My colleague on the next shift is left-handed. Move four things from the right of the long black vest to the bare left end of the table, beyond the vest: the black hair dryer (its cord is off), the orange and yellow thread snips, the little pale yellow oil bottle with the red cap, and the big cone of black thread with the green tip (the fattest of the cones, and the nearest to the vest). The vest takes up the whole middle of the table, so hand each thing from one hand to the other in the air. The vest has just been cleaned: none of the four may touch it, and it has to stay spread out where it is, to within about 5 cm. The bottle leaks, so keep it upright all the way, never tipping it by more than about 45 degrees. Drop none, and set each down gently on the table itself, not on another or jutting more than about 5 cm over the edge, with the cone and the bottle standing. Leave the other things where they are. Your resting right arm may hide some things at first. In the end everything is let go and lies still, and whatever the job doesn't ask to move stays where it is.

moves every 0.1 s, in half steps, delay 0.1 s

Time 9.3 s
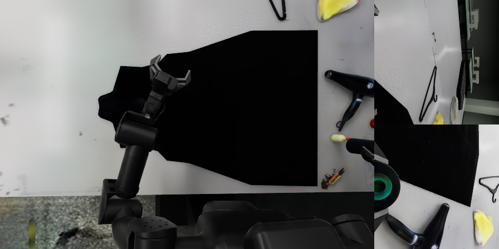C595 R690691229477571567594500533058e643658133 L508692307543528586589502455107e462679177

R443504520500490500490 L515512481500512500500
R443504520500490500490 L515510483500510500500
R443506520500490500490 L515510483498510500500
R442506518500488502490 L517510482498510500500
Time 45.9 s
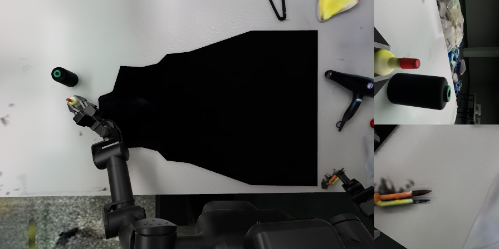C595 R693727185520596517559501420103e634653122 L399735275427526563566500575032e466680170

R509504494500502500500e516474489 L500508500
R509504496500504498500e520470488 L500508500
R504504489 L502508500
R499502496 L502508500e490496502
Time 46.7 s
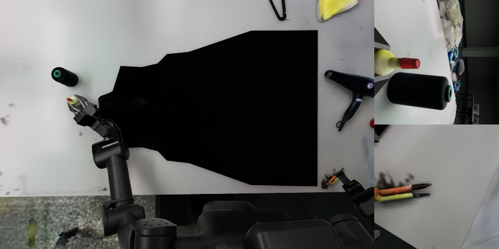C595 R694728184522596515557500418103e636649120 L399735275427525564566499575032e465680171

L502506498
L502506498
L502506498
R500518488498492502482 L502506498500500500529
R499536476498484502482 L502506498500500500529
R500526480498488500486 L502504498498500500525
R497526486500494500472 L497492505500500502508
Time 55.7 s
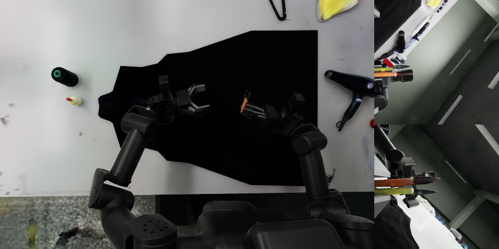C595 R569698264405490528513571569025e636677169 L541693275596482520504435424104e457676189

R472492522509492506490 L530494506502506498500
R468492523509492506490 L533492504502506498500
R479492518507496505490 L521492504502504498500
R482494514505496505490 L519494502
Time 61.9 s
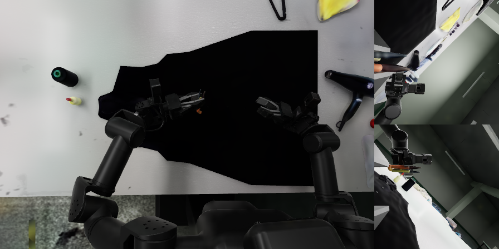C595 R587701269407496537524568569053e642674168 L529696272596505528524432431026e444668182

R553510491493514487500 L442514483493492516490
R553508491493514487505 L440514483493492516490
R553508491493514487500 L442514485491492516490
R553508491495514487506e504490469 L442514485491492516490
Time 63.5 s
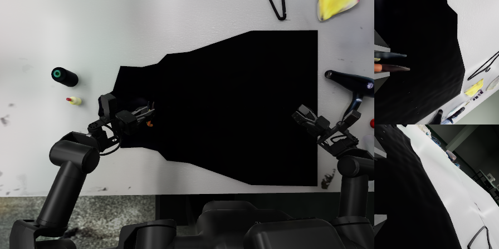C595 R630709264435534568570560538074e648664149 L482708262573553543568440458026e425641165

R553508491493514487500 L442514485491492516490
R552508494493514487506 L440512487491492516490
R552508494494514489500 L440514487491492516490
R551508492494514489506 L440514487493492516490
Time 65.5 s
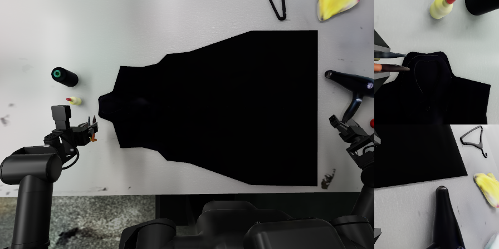C595 R684718258495566575595525484100e648663145 L423723248519592534598481496026e423634159

R552510496495514487500 L440512487491492516490
R552514496496514489500 L443518489493492516490
R550514496496514489500 L444524487493492516490
R550516496493514487500 L453534489493494514490
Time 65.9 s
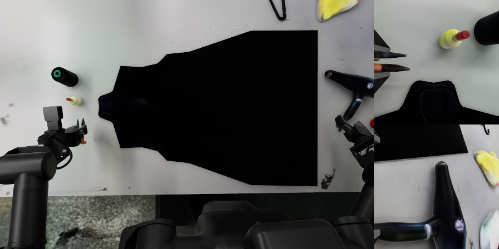C595 R695721257509569572595516473102e648664147 L411726245506595530600492503026e422633161

R546516497494514489500 L460540494494496509490
R526510499497508495500e493512514 L477528496497498505490
R522510500499506494505e492512512 L487526496499498504490
R524512499499508494505 L492530500
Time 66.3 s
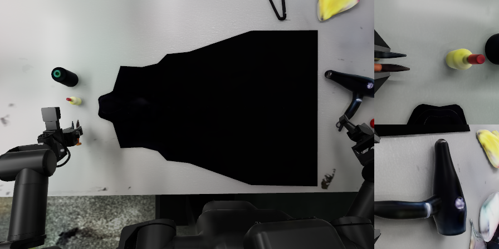C595 R703723256519570569593508466102e648665150 L404732244500596527600498506026e422634165

R524512497497508495500 L491532498
R516510499497506496500 L494524499498500502490
R514508499499504496500 L496518501
R514508499499504496500 L498516502
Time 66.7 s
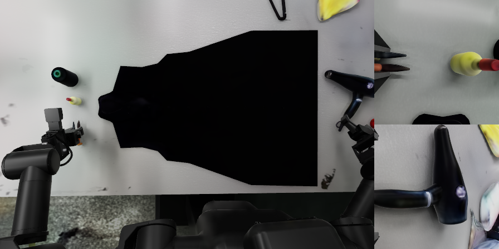C595 R707725255525571566592504461106e647666152 L403738243498597526600500507026e422635166

R512508500497504496500 L498514502
R508506500 L498512500
R508504500500502498500 L498508502
R510504498499504496500 L498508502
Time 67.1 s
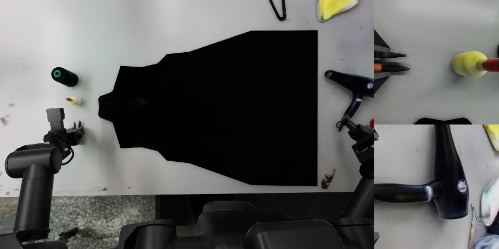C595 R710727255528571565591502458106e647667153 L403741243498597526600500507026e422637168

R510504500 L498510502e504512501
R504506501 L498508502e504512499
L502506500
L501506496
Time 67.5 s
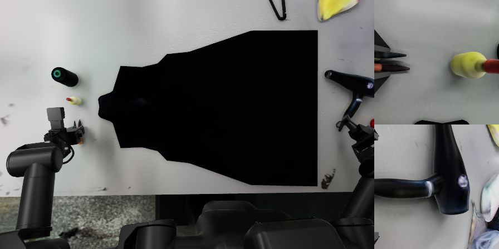C595 R711728255530571564590501457106e647667154 L402741244498596526600500506026e423638168

L503506493
L503506493
L503506493
L501506494
L501506494
L503506493
R506510511500500500492 L503506493498500500523
R511522524500502500492 L503504493498500500523
R513532532500502500483 L503506493500500498520
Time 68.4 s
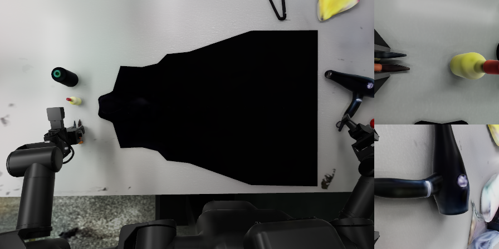C595 R712729256530570564590500457102e648667155 L402742244498596526600501507034e423638168

R511532533500500500487 L502502498500500498506
R506520521500500500492
R505516517500500500487
R507518517500500500489
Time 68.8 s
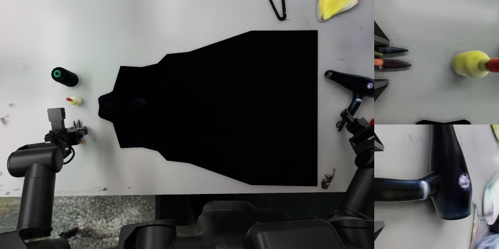C595 R714734262531570564590500457087e649669162 L403742243498597526600500507047e423638168

R507518517498500500492
R507514515
R505510513500500500492
R502510510500500500492
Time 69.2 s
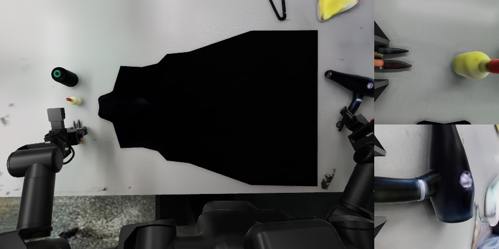C595 R715737265531571564590500457077e650669166 L402742243498597526600500507047e423638168

R504510507500500500494
R504508507
R504508507
R502506508
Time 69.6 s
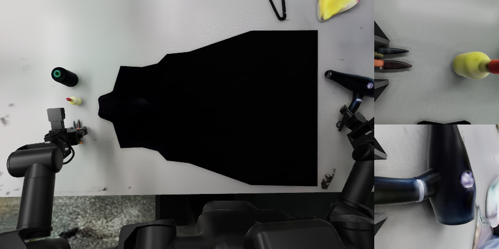C595 R716739266531571564590500457071e650669169 L402742243498597526600500507047e423638168

R503504505
hold
hold
hold
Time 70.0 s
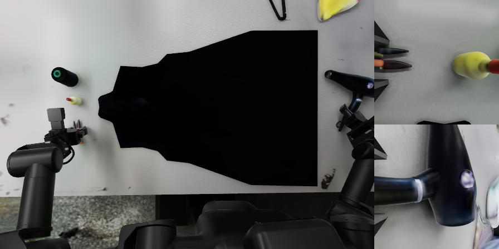C595 R716740267531571564590500457071e650669170 L402742243498597526600500507047e423638168

hold
R500500500500500500460
R500500500500500500460
R500500500500500500460
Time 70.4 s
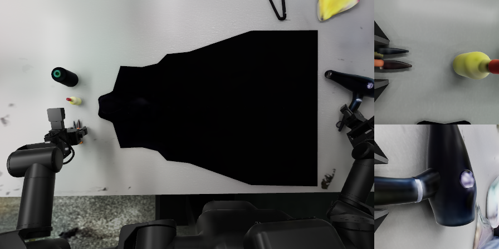C595 R716740267531571564590500457052e650669170 L402742243498597526600500507047e423638168

R500500500500500500460
R500500500500500500460
R500500500500500500460
R500482500 L501476494
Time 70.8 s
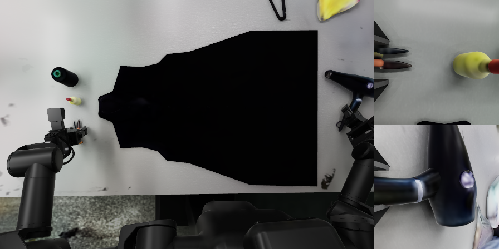C595 R716740267531571564590500457044e650669170 L402742243498597526600500507047e423638167

R500462500 L504454489
R502444502 L521428492
R505436503 L541416490
R504424501 L564416495
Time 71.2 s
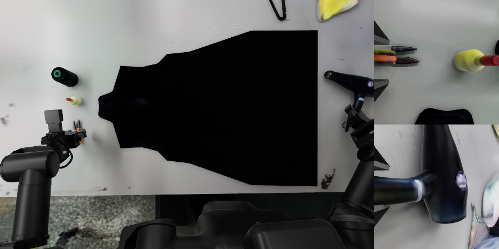C595 R716733267530572563590500457044e651668168 L406733240498597524600500507047e423635162

R504414501 L578424503
R507402505 L583432506
R508396509 L582432510
R507412507 L563446510
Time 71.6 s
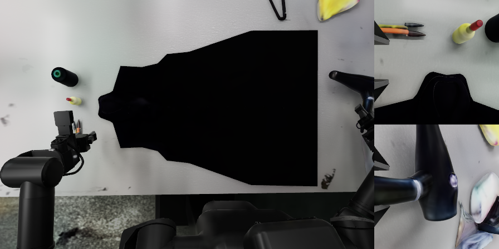C595 R715719266530572562590500457044e654665165 L421719239498597524600500507047e425637156

R505432505 L547458511
R505462503 L522478508e493484497
R505480505 L505490507e491480498
R503490505e495506505 L498498498
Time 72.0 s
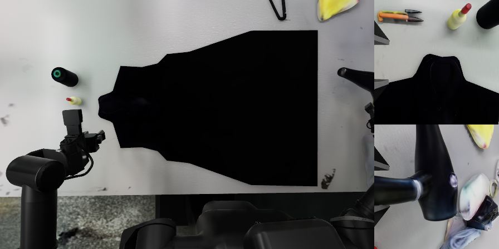C595 R716709266530572563590500457044e655664164 L429712240499597525600500507047e426639155

R503490504 L500498500
R499488506 L500496502
R502486508 L499496504
R503492504
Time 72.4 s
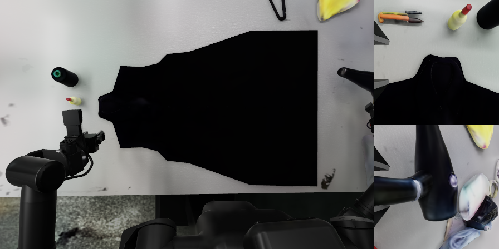C595 R716709266530572563590500457044e655664165 L429712240499597525600500507047e426638155

R503494504
R502496502
hold
hold
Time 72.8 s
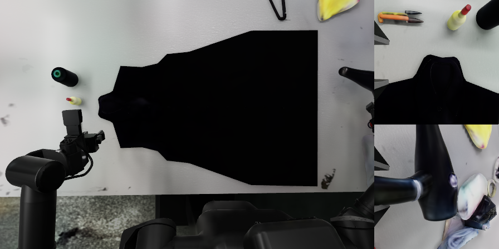C595 R716708267531571563590500457044e655664164 L429712240498597526600500507047e426638155

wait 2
R476498505500496500490 L516498507504502497500
R455496509500490500490 L531494512505504495500
R440500508500484500490 L542494514505504493506
R438506504498482500490 L540494516505504493506e493486504
R436506505498484500490 L542494518507506493507e493484504
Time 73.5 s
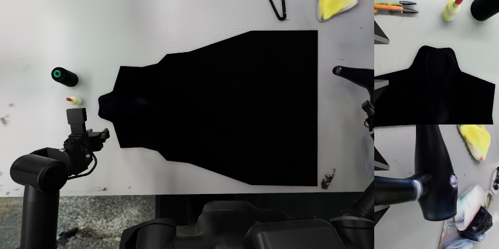C595 R708706269526570566593499464044e654665163 L435711243502596529600496505050e426638155

R436502507498484498490 L541494512505508495500
R436504505498484498490 L543494512505506493505
R436504505496484501490 L544494516507506493500
R436506505496482501490 L542494518507506493505
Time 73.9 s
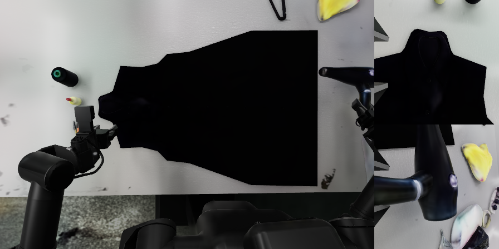C595 R696705271520570569597498474044e653665160 L443709246508594533600491501057e425636156

R436504507498482498490 L542492518505506493500
R438502508498484498490 L544492518505506493505
R438500508498484498490 L542492518507506493500
R438500506498484498490 L544494516507506493505
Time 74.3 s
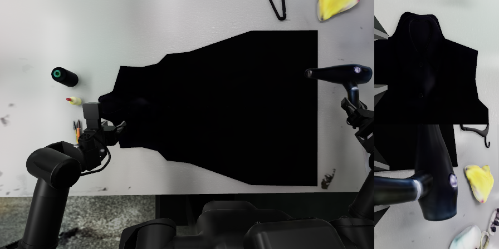C595 R684705273512570570599498486044e653665158 L451707250514592536599486496062e425637158

R438502504498482498490 L542494516507506493500
R436504505498482498490 L542492516507508493505
R438502506498484498490e496504501 L542492516507506493500
R438500508498484498490e495506503 L544492518505506493505
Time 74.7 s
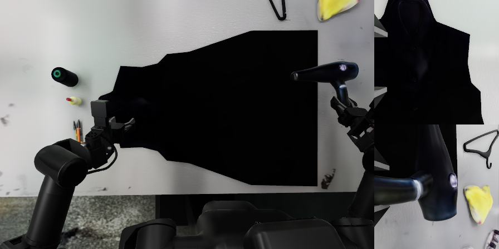C595 R672704275504571571600496497044e653664157 L459706254520589540598482492067e425638159

R436500509498484500490 L544494516505506493500
R434500509500484500490 L542492518507506493505
R438500508500484498490 L544494516507506493500
R438500508498482498490 L544492518507508495505
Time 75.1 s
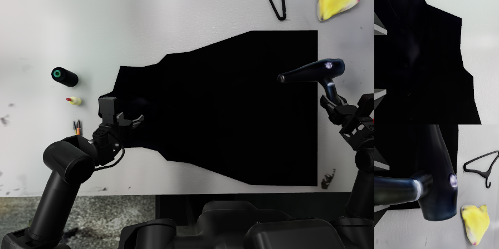C595 R659704277497571571600496508044e653665158 L468704257526586543596477487072e424639162

R438498508498482498490 L544492516505508493500
R438498508498484498490 L542492516505506493505
R436500507498484500490 L542492516507506493500e503512516
R436500509500484500490 L544492516507506493505e503514516
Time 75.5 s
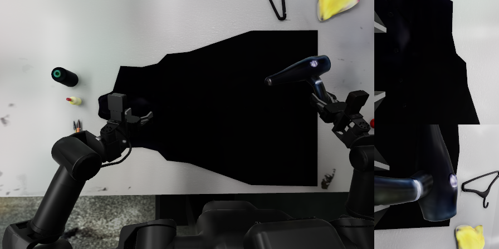C595 R647703279490571569598495520044e654664161 L476702261532583545595473482077e424639166

R436500509500482498490 L544492518507506493500
R438500508500482498490 L544492518507506493505
R439498510498484498490 L544492516507506493500
R438498508498484498490 L544492516505506493505
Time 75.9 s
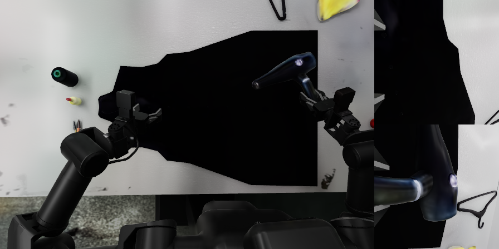C595 R635703280482571568595494531044e655664164 L484701264538579548593469478082e424641169

R436496509500482498490 L544492516505508493500
R438498508500484498490 L542492518507508493505
R438500508498484498490 L540494518507506493500
R438500508498484498490 L542494516507504493505
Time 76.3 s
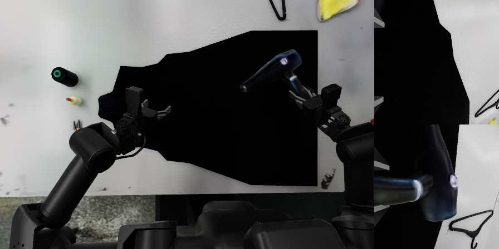C595 R623702282475572565591493542044e656664170 L493699268544575550590466472088e424642174

R438498508500482498490 L542492516507506493500
R438498508500482498490 L544492516505506493505
R438498508500484498490 L543490520507506493500
R438498508498484498490 L543492520507506493505
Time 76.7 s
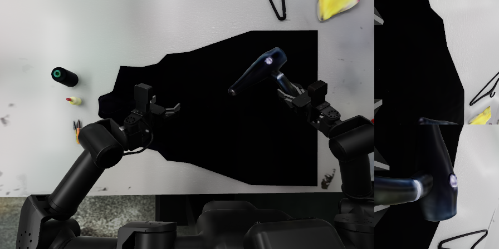C595 R611701284469572562585493552044e656664177 L501697271550570551587463467093e426646178

R440500508498484498490 L542492518507506493500
R441500510500484498490 L542492518507506493505
R440502508498484498490 L542492516505506493500
R438500508498484498490 L542494516505506493505
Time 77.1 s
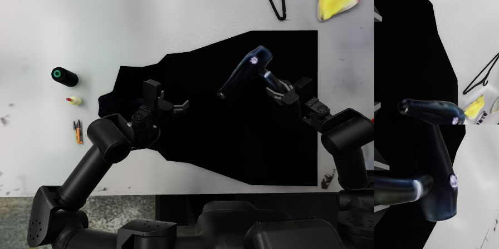C595 R599700286463573557578492561044e655664185 L509696275555565552583460462098e429652181

R439498510500484498490 L542492518507506493500
R438498508500484500490 L542496518505506493505
R438500508498484500490 L542500518505504493500
R438500508498484498490 L543504520505504495500
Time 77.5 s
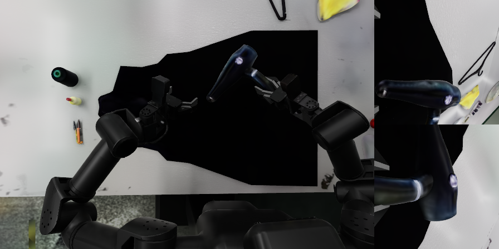C595 R587699288457573553571492570044e653664193 L517694279560560553580458457103e434657185

R439500510498484498490 L541506520503504495500
R460502506498490498490 L525504513
R468502504500492498490 L520506510
R468502504500492498490 L518510511502502498500
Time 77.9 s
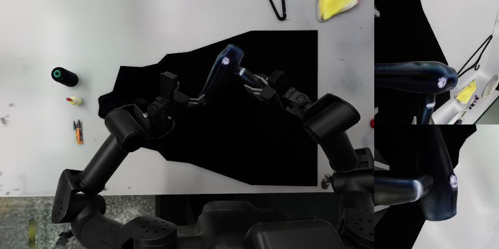C595 R577698290453574548564491576044e650664201 L524695282562558553578457455104e438662189

R462502502498490500490 L520510510
R474502503498494500490 L514508507
R480502504500496500490 L511506506
R480502502500496500490 L509508506
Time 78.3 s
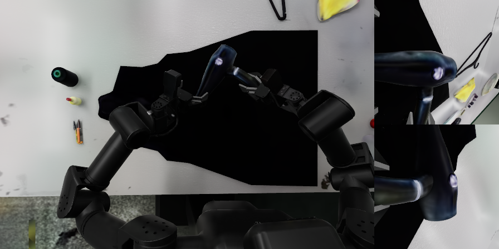C595 R572698291451574546560491579044e648663205 L527696284563556553577456454104e441664191

R480502500 L509508506
R484502501498496500490e499492516 L509508504
R488502502e501490516 L507508503
R493502504500498498490 L507506503
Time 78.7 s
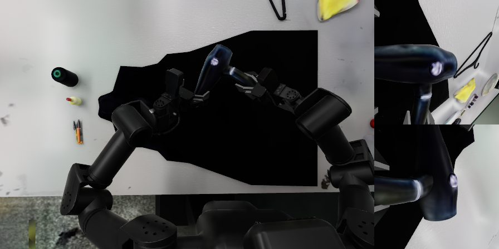C595 R568698291449574544558492581044e647663207 L528698285563557553577456454104e442665192

R490504502 L507506503
R487504498500496498490 L507506503
R492504500 L504504501
R498504500
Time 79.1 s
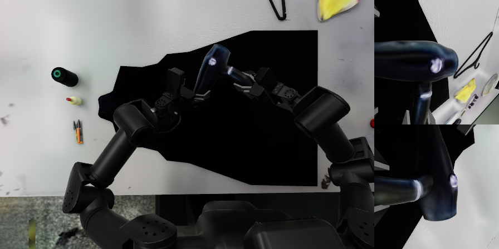C595 R566698291449574543556491582044e647662209 L529698286563557553577456454104e443666192

R502504500
R500504498
R500504498
R500504498
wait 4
L513514514
L524526526
L530528527
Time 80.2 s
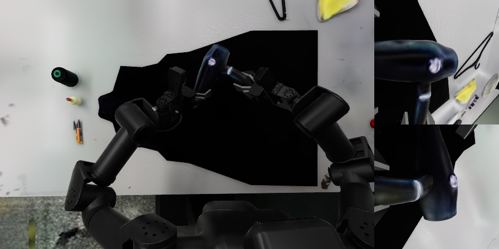C595 R566698291449574543556491582044e647662210 L531700288563557553577457454104e445667194

L524522526
L520518520
L513510514
L512508510
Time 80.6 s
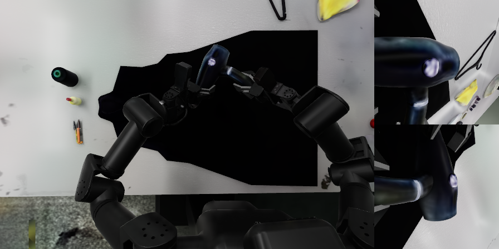C595 R566698291449574543556491582044e647662209 L535705292563557552577456454104e450670198

L511508512
L510508510
L508506511
L508506509
